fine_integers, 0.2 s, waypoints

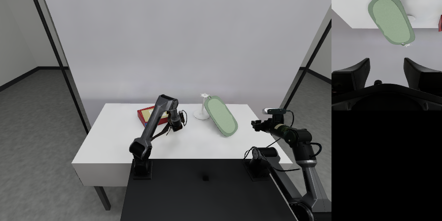R 109 -296 324, 89 4 -46, -4 100 1, 59. L 472 159 79, 91 24 -34, 33 9 94, 72. Camera -506 172 833, 81 1 -58, 2 -100 0
10900,-29551,32374,-276,20472,376,5923,47190,15903,7908,12910,16795,11706,7200

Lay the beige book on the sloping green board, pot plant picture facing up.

10899,-29539,32361,-282,20476,380,5958,47010,15981,7590,12962,16912,11665,7241
